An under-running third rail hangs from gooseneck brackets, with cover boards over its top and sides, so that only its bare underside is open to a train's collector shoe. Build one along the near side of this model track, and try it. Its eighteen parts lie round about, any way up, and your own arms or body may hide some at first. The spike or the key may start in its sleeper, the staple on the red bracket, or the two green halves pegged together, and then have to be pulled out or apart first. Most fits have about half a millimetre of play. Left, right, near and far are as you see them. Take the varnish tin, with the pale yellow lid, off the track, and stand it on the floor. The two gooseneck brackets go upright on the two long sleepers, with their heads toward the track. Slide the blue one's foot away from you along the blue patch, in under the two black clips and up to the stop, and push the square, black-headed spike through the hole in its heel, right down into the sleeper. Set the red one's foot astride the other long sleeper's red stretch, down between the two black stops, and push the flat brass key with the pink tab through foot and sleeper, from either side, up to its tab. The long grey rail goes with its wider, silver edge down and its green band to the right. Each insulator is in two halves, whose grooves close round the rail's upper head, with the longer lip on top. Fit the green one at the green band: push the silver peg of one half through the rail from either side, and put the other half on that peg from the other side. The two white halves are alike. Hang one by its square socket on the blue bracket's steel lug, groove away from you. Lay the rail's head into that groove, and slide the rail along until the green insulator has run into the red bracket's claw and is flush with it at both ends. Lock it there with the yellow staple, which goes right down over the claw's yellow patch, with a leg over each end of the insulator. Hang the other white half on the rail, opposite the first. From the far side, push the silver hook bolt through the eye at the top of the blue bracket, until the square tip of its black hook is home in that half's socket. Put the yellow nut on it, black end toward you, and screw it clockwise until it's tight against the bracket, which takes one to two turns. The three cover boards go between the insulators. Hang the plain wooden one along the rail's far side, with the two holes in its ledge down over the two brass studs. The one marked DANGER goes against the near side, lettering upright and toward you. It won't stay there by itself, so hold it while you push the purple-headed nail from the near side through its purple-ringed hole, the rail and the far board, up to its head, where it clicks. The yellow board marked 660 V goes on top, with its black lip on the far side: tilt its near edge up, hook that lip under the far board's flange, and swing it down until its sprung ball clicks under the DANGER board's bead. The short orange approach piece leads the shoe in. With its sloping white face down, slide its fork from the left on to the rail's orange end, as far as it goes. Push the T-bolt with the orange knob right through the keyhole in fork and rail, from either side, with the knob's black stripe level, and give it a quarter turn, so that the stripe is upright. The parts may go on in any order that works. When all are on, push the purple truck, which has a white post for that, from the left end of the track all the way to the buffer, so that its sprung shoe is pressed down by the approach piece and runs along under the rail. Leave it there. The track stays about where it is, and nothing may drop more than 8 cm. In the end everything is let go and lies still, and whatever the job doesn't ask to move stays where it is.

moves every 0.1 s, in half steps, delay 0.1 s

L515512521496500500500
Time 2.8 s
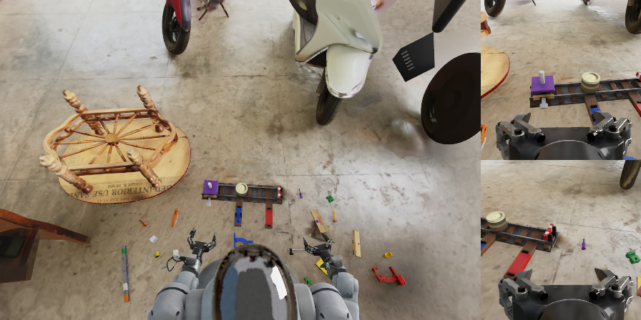C562 R585826313480557580597502523097e574754173 L454819322517553583598498482097e424751176

L530526544490498503500
L539526556492498500500
L541526554492500500500e492560569
L537532552490498503500e484558575
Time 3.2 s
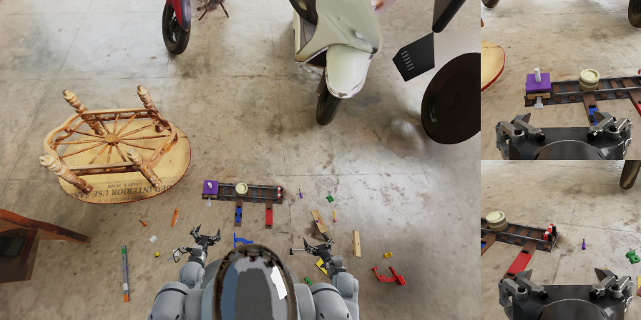C562 R585826313480557580597502523097e574754173 L460824332515559580599498483097e427760184

L539528552490500503500
L541532550490500501500
L539532554490498501500
L537532552490498501500e500544582
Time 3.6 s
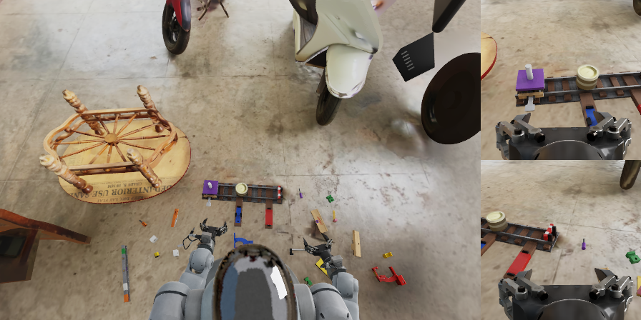C562 R585826313480557580597502523097e574754173 L468831343513565575599498484097e428771199

L537530552490500503500e491538587
L537534552488502505500
L541532552490498501500
L539530552490498501500
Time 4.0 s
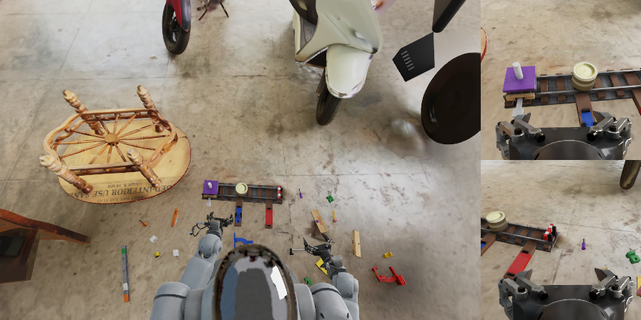C562 R585826313480557580597502523097e574754173 L476837354512570570599497486097e428778217

L537534550488500503500e452510623
L531532552490500507500
L535534550490500505500
L537536550488500503500e507502600
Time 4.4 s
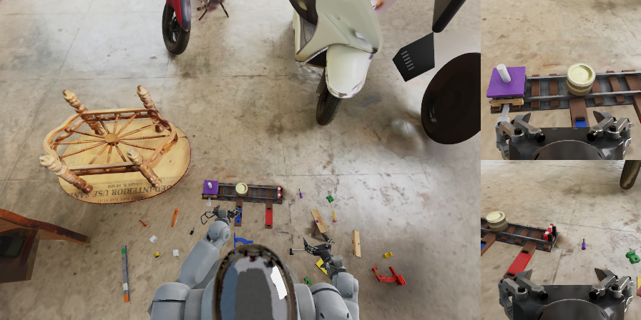C562 R585826313480557580597502523097e574754173 L484843364511575565599497487097e425780239

L533532552490500503500e511498596
L533532554490500505500
L535536550490498505500
L532532546490498503500
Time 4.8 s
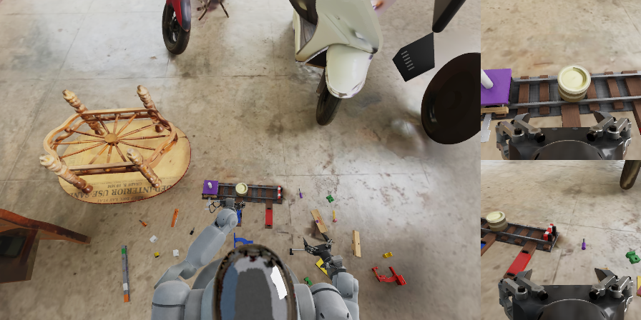C562 R585826313480557580597502523097e574754173 L491849375509580560599498487097e429780256

L517524527492500502500e505486560
L509518526494500502500e499484554
L509518526
L511516525496498502500
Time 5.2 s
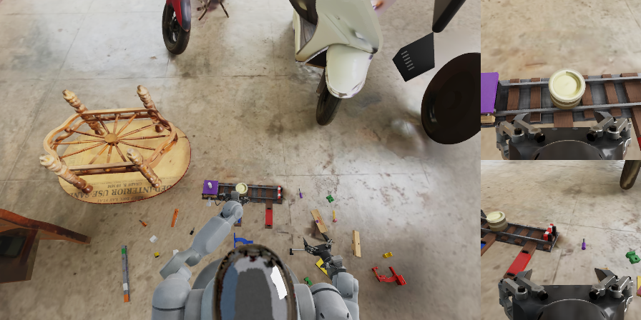C562 R585826313480557580597502523097e574754173 L495853381509583556599498488097e432778268

L513514517e504484544
L511510513496500502500e492480546
L501510514
L503508512498500502500
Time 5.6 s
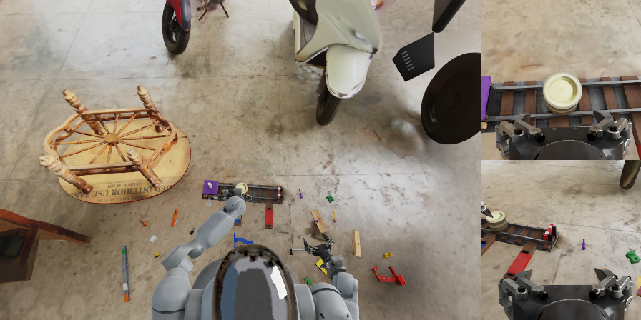C562 R585826313480557580597502523097e574754173 L498855384508584554599499488097e434775275

L507508510
L509506512498500500500e492478540
L507508510e486474545
L495504510
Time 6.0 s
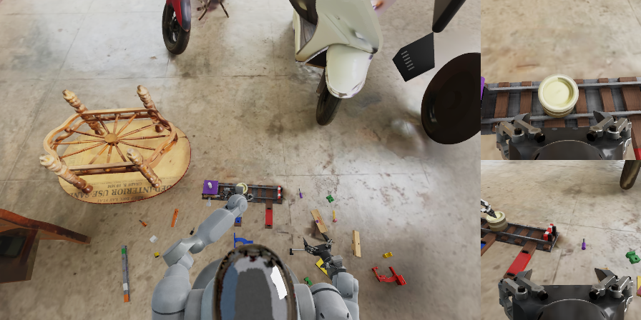C562 R585826313480557580597502523097e574754173 L500856386508585553599498488097e434773279

L494504500
L496502500
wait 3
L499516520
L502530536
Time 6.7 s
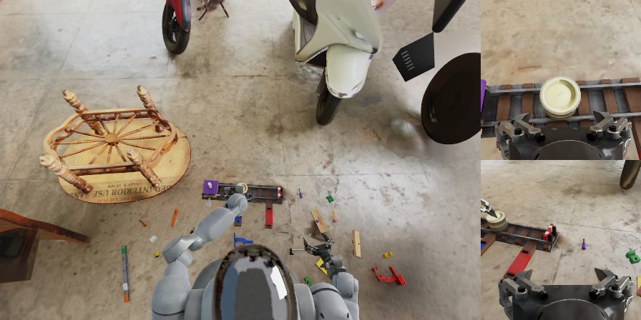C562 R585826313480557580597502523097e574754173 L500858388508585553599498488097e434771283

L498532536502498500500
L495526526e508476538
L495526518e502476538
L495518518
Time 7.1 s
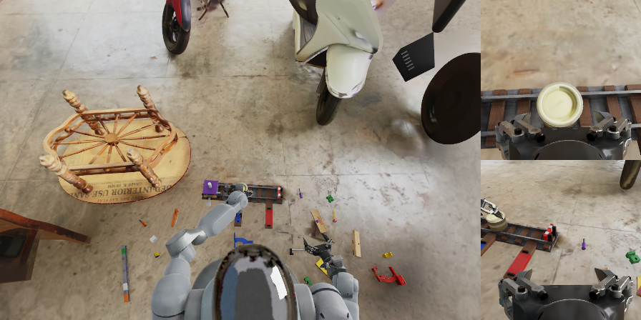C562 R585826313480557580597502523097e574754173 L500863394508584554599498489097e437768288

L497520510
L502516506
L501512510e505486520
L501512510e505484522
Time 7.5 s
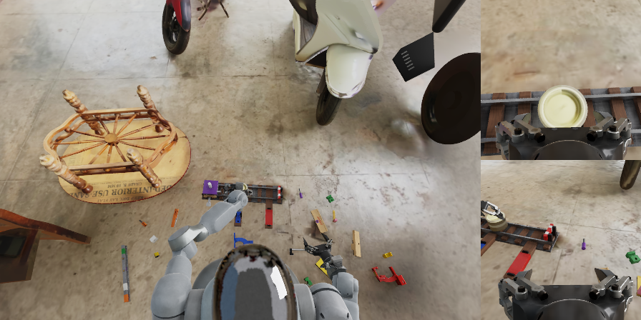C562 R585826313480557580597502523097e574754173 L500867396508584553599498489097e439766292

L498510508
L500510502
L502508502
L502502504500500500460
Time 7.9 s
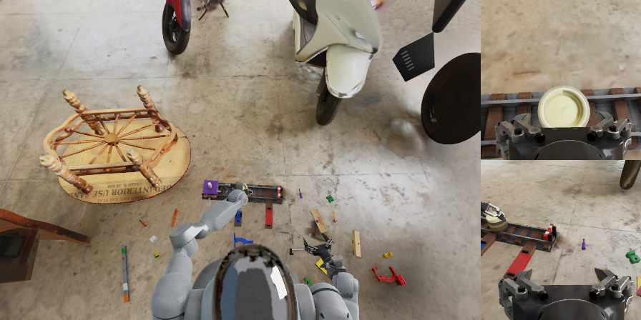C562 R585826313480557580597502523097e574754173 L500868397508584553599498489097e440765294

L500500502500500500460e499492510
L502500500500500500460e496492508
L498500502502500502460
L498500502502500500460
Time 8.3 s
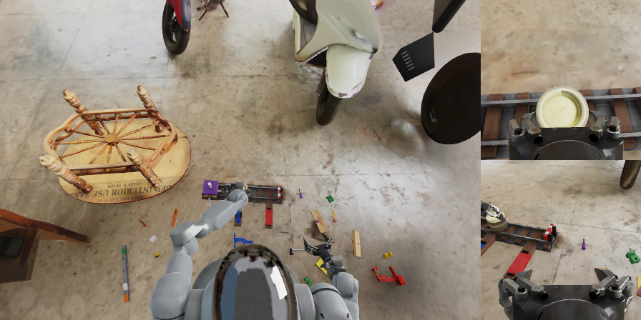C562 R585826313480557580597502523097e574754173 L500868397508584554599498489077e440764295

L498500500500500500460
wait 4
L494456500
L488412501500502500490
L464400510504510498490
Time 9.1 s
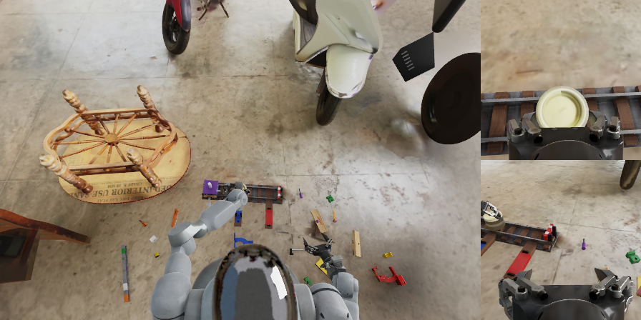C562 R585826313480557580597502523097e574754173 L496862396506585552599500489077e433762294

L446414509504516496490
L428446496502510498490
L437464489502506498490e418462494
L453472480502506496490e426458496
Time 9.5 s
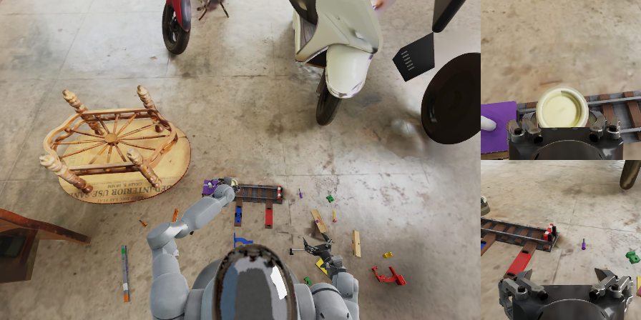C562 R585826313480557580597502523097e574754173 L483850395511585552598498482077e415757292

L443476479502506500490
L441480477
L445482475500504498490
L444486471e439464479
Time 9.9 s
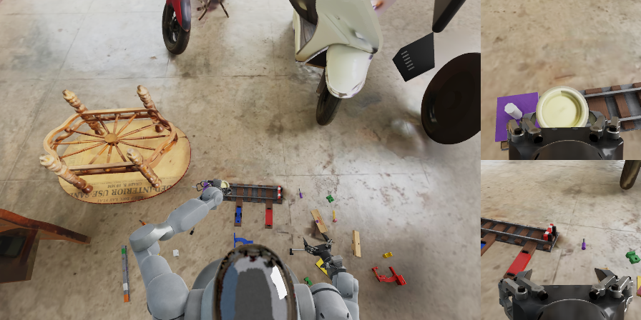C562 R585826313480557580597502523097e574754173 L470847390512584552598499479077e402750289

L439484473e441458479
L442486473
L443490477
L441494475
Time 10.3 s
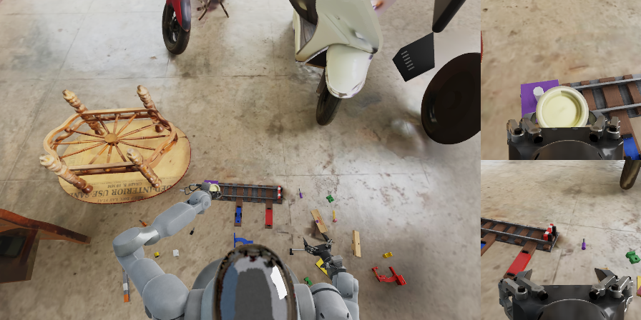C562 R585826313480557580597502523097e574754173 L457845385513584552598498479077e391744284

L437498475
L435504481
L435510487e471470484
L431514490e475472485
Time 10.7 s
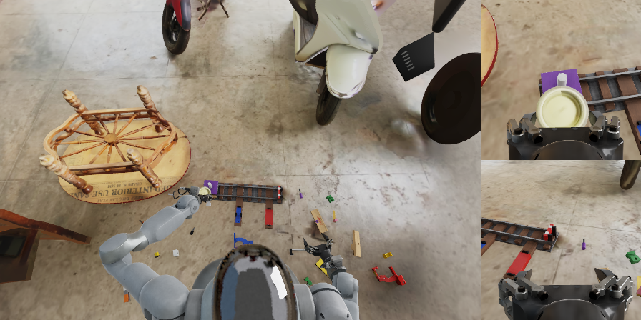C562 R585826313480557580597502523097e574754173 L443846380514584552598498478077e384739278

L432524500500496502490
L434532509500494502490
L438538507500494500490
L441544513498492500490
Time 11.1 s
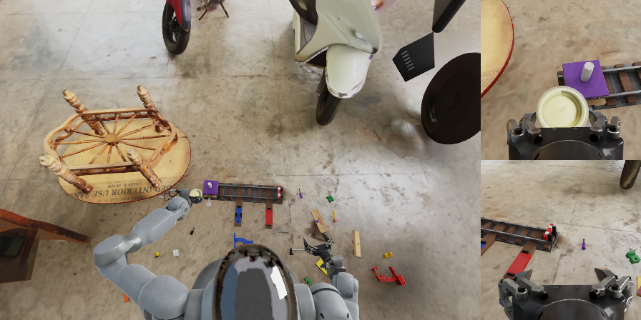C562 R585826313480557580597502523097e574754173 L430852381512585552598498481077e382737277

L445548521498492500490
L449548525500494502490
L451552521500494502490
L457550516500494500490
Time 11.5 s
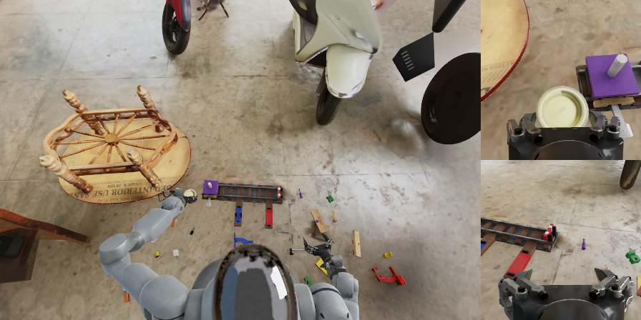C562 R585826313480557580597502523097e574754173 L420862385509585552599498486077e385740279

L465542514500494500490
L471532514
L482518509
L492518504
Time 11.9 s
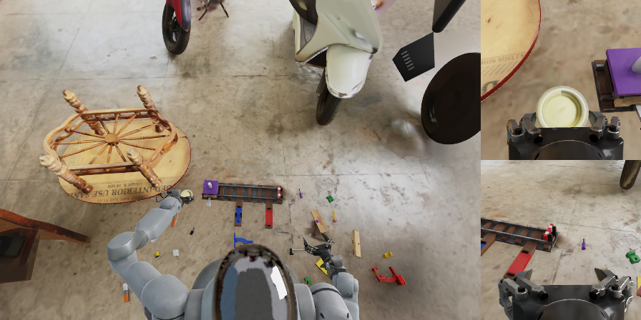C562 R585826313480557580597502523097e574754173 L414869386508585551599498488077e389744281

L498520504
L502522502
L498518502
L498514504500498502490
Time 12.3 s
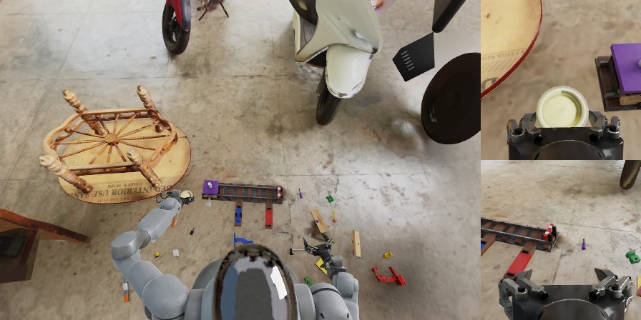C562 R585826313480557580597502523097e574754173 L414873387508585552599498488077e391746282

L500514502
L502514502
L500512502
L498506502
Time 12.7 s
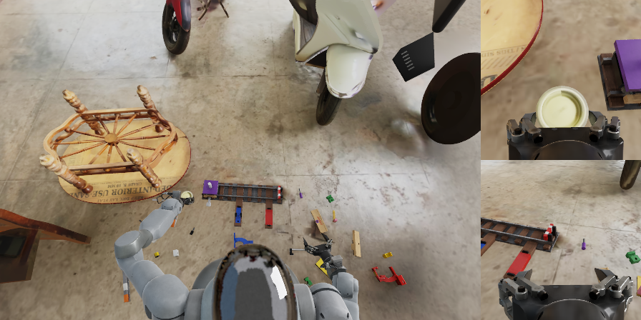C562 R585826313480557580597502523097e574754173 L413875387506586551599499489077e393747283

L502502504
L504500504
L504500504
L504498502
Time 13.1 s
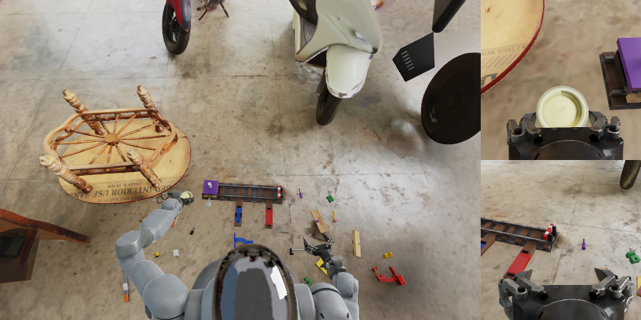C562 R585826313480557580597502523097e574754173 L413876387506586551599499489077e393748283

L504498502
L504498504
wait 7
L502504502
L504510500
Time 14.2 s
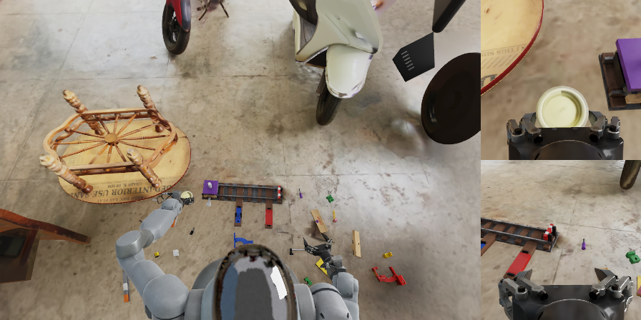C562 R585826313480557580597502523097e574754173 L413876387507585552599499489077e393748283

L502510498
L500508496
L498508496
L500508498
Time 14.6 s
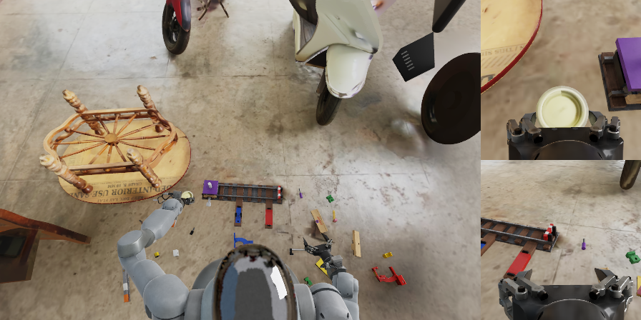C562 R585826313480557580597502523097e574754173 L414877388507585552599499489077e394748283

L500506496
L500500500
hold
hold
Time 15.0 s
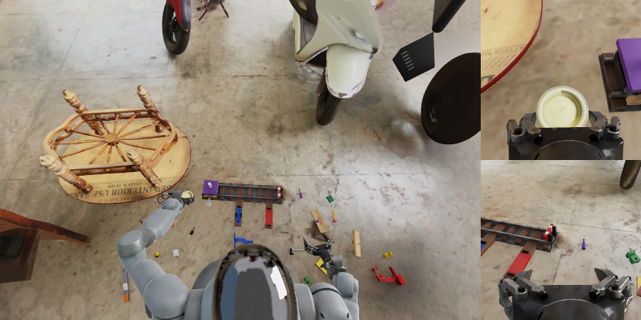C562 R585826313480557580597502523097e574754173 L414877388507585552599499489077e395749284

hold
hold
L498502498500500500514
L500500500500500500513
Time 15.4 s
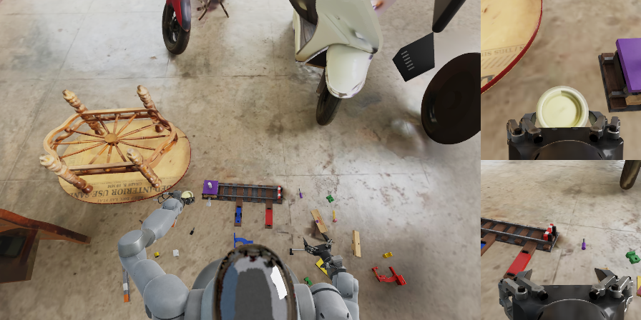C562 R585826313480557580597502523097e574754173 L414877388507585552599499489077e395749284

L500500500500500500511
L500502498
hold
hold
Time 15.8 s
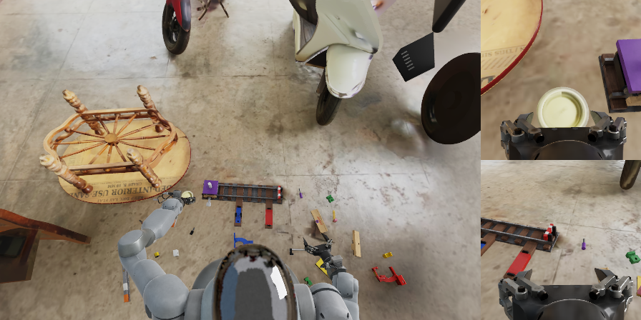C562 R585826313480557580597502523097e576754173 L414877388507585552599499489089e393747283

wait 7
R523512487493494488491 L499474484
R547524475487486479491 L496448470
R543520478489488481493e564472499 L501450476
R547522475489486479500e566468501 L511476489
R550530467485482473500 L514494497
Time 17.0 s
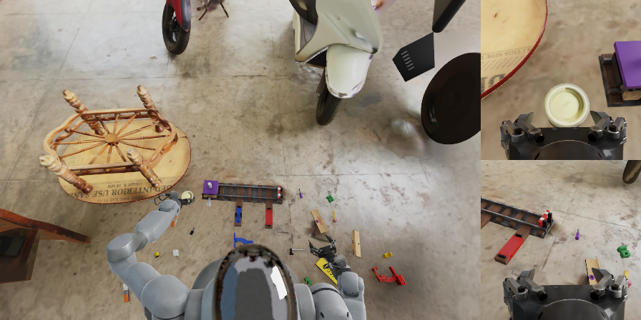C562 R593831308482565574594490532089e584750173 L413870384507585552599499489089e387744279

R537520480489488481500
R537516482489488481500
R549524473485484475500
R558530469482480469500
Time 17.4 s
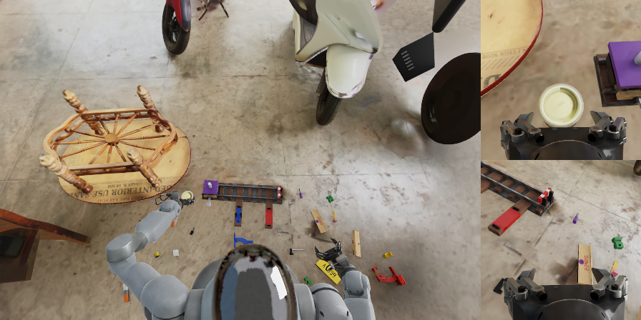C562 R602836303486575565588478543089e594745174 L414870383507585552599499489089e387744279

R557528471482480469500
R553528471482480469500
R553526471482480469500
R551526471482482471500
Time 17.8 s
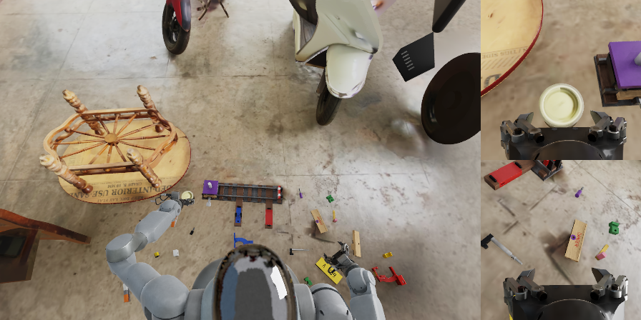C562 R614842296496584554574466558089e604740177 L414870383507585552599499489089e387744279

R549526471482482471500
R549526471482480469500
R549526471482480469500
R547526472482480471500
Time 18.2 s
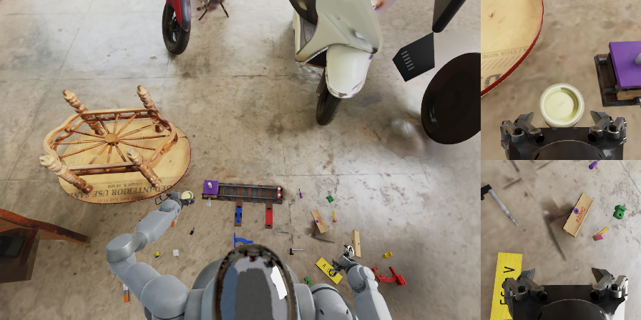C562 R625847290509589544557459571089e613735182 L413870383507585552599499489089e387744279

R547528472480480471500
R547526472480480469500
R547526474482480469500e519500523
R547526474482480471500e511508519
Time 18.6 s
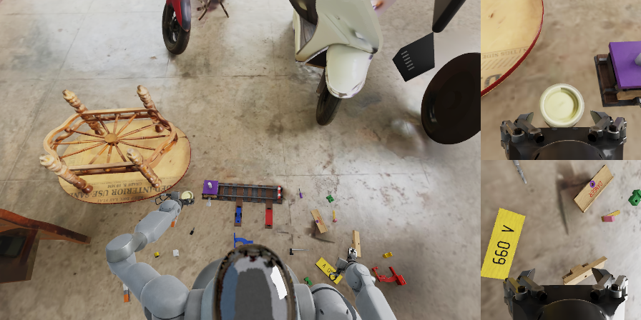C562 R636852285525591535536458584089e619732187 L414870384507585552599499489089e387744279

R545528472482484471500
R547526472482482471500
R547528472480480471500
R550528467480480469500e497522512
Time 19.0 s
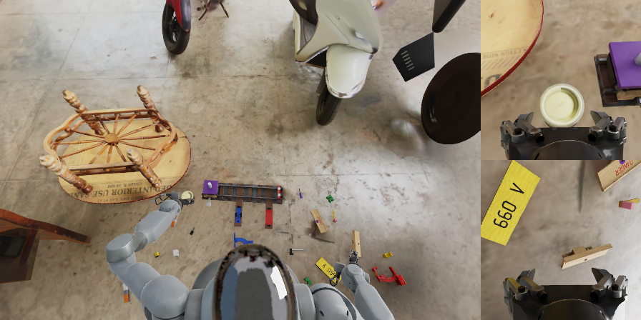C562 R647857279540587528516464592089e622734192 L414870384507585552599499489089e387744279

R548528469482480471500e482534503
R546534462483486473500
R550532463480484471500
R552532465480482471500e482534507
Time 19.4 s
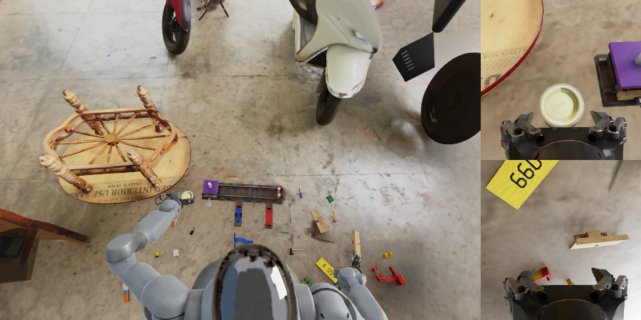C562 R658862273555580524496474597089e621739194 L414870384507585552599499489089e387744279

R556532465480480469500e470542498
R550536459483486473500
R544532462485488479500
R538522470489490483500e470532494
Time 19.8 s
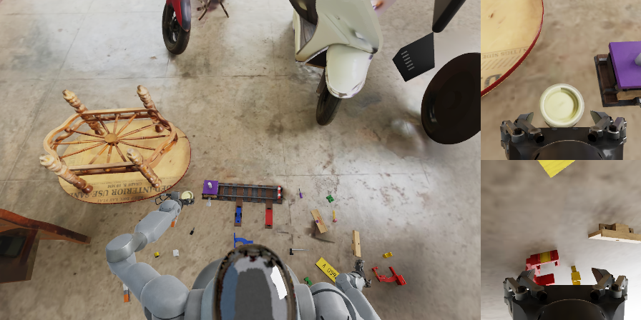C562 R670866267568570523480488597089e617745195 L414870384507585552599499489089e387744279

R531518476491492484500e461534486
R523518477493496490500
R519514485494496492500
R518510491496496492500e470524492
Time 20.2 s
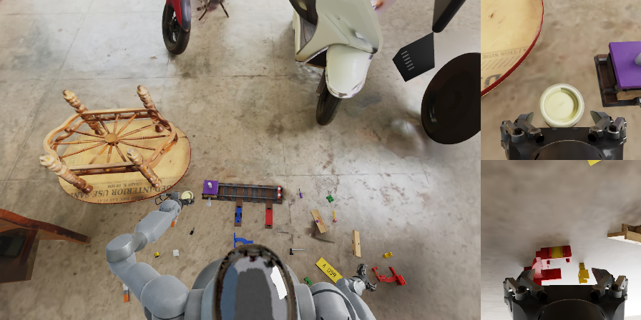C562 R675869264572565523473495596089e613750194 L414870384507585552599499489089e387744279

R514508493496496492500e461528486
R511510483
R511508489498500496500
R514506493498496494500
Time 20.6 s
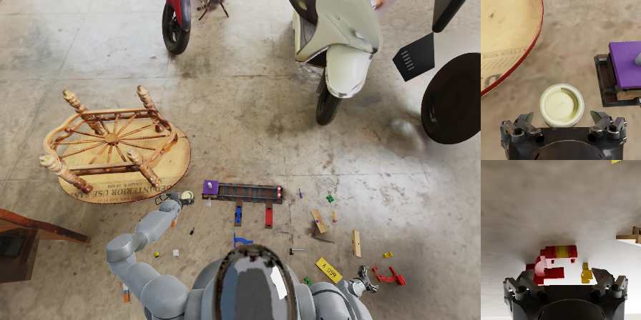C562 R678870263575563523471499596089e608753193 L414870384507585552599499489089e387744279

R510506493498496494500e472520491
R504504492e471518489
R500504494
hold
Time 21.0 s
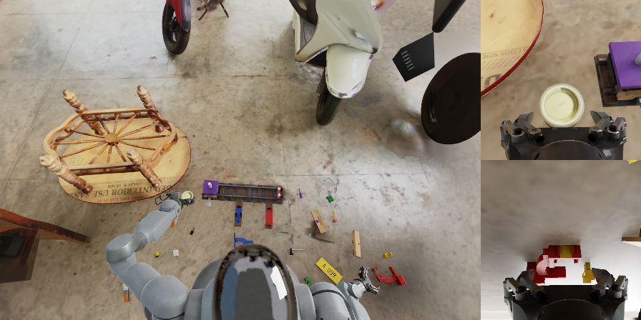C562 R679871262576561524470501595089e605755193 L414870384507585552599499489089e387744279

hold
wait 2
R514522503
R526538507500502502500
R526542501
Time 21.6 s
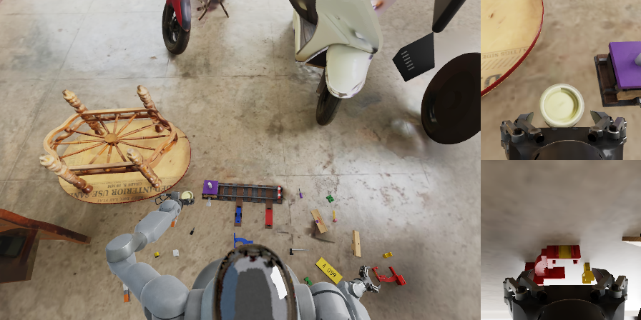C562 R682874264575561524470500595089e604758195 L414870384507585552599499489089e387744279

R520534497e479530523
R516528497e479526517
R518520497
R518514499
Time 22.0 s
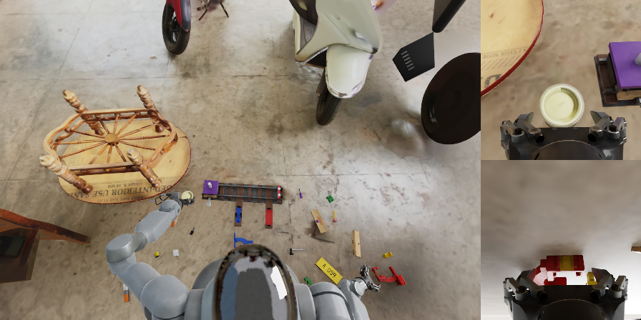C562 R685880264575562524470500595089e602763200 L414870384507585552599499489089e387744279

R514512501
R510510499
R510510501
R508510500
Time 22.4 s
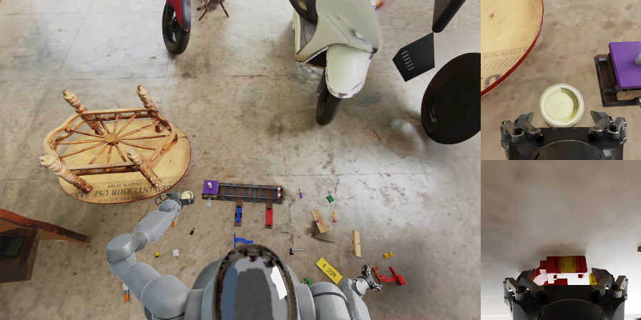C562 R688882265576561523470500595089e601765203 L414870384507585552599499489089e387744279

R506508500e486512507
R504508500e486512503
R502506498500502502460
R502502498500500502460
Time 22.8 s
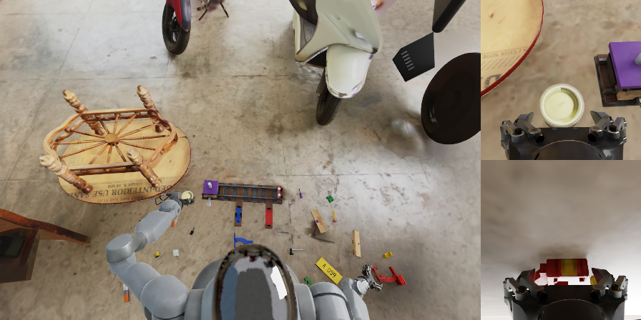C562 R689883265575562523470501595078e600766204 L414870384507585552599499489089e387744279

R502498500500500500460
R500498500500500500460
R500500500500500500460
R500500500500500500460
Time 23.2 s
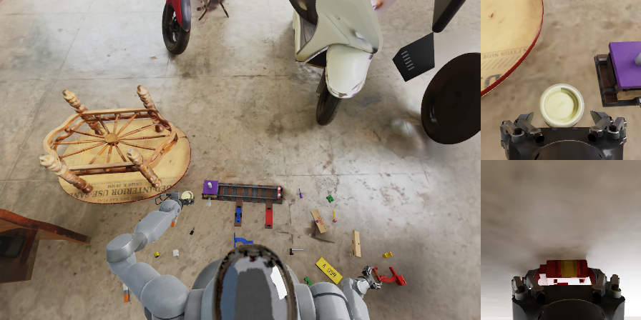C562 R689883265575562523470500595073e600765203 L414870384507585552599499489089e387743279

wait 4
R496470504 L525494485502510498500
R492442506500502502490 L553488471504518498500
R493422514502500504490 L568488460504522496500
R497442522 L551494471502516496500
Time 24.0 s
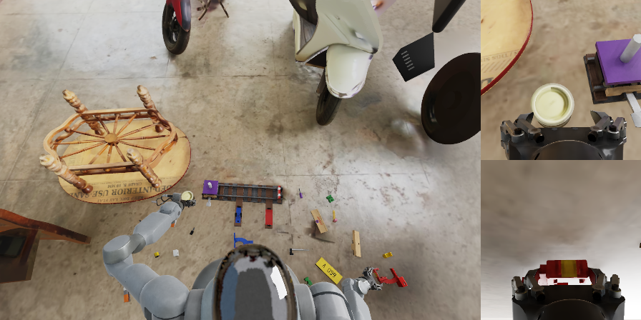C562 R687875264574564521472501596073e602761198 L422867380513584553598498479089e385742277

R480458531502500506490 L545492472504516498500
R456466534499502514490 L554488467506520498500
R446460545501502516490 L570490456504524496500
R470466538503500510490 L549494471502516496500
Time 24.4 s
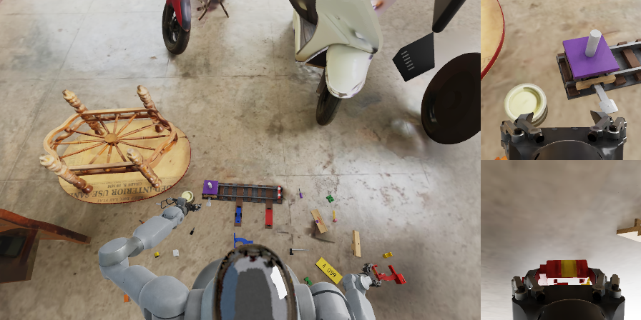C562 R680869269569570519473500596073e605756194 L432864374522582554594497466089e382740274

R468470536501500510490 L545492474502514496500e493502484
R456470532499502514490 L552488467504520498500e493502482
R444464547501502518490 L566486460504524496500
R468472534503500512490 L547490475502514496500
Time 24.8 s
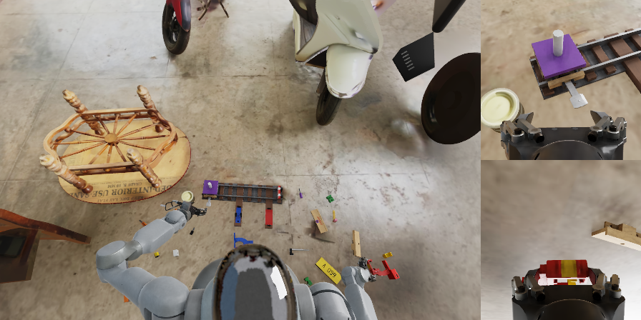C562 R670864275561577517475498597073e606754192 L443862368530580552589496454089e381740272

R470470532501500510490 L543492474502514496500
R456470530499504514490 L554488467504520496500
R445462549501502518490 L566486458504524496500
R466472536503500512490e512496507 L545492472502516498500
